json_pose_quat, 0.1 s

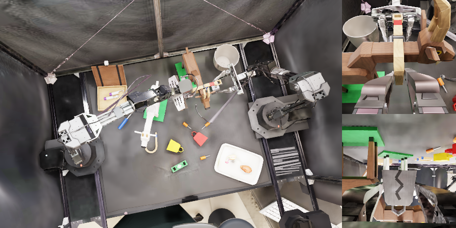R 186 -224 124, -10 92 -38, -99 -12 -1, 51. L 167 -97 195, 7 -77 -64, -100 -9 0, 13. Camera -89 61 1346, 15 -4 -99, -19 -98 1
{"right": {"position": [0.186, -0.224, 0.124], "rotation": [0.372, -0.624, 0.550, 0.411], "gripper": 0.051}, "left": {"position": [0.167, -0.097, 0.195], "rotation": [0.286, 0.668, -0.610, 0.316], "gripper": 0.013}}

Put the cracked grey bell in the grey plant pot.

{"right": {"position": [0.191, -0.261, 0.122], "rotation": [0.352, -0.640, 0.565, 0.384], "gripper": 0.041}, "left": {"gripper": 0.000}}
